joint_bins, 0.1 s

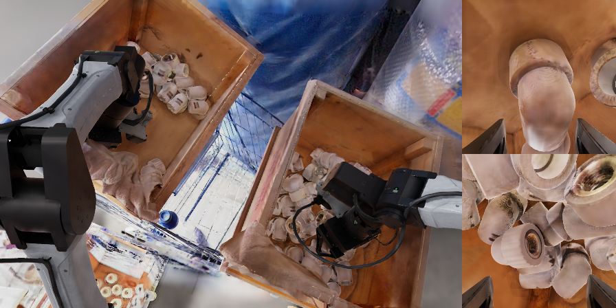R joints 56 119 77 -44 -19 32, 172 -46 -5, -23 24 -94, 39 -87 -32, 67. L joints -4 124 97 -70 -38 71, 395 478 70, -5 62 -78, -98 -19 -8, 51. Camera 62 178 704, 42 -1 -91, -1 -100 1

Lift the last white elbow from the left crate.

128 128 128 128 128 128 176 128 128 128 128 128 128 130
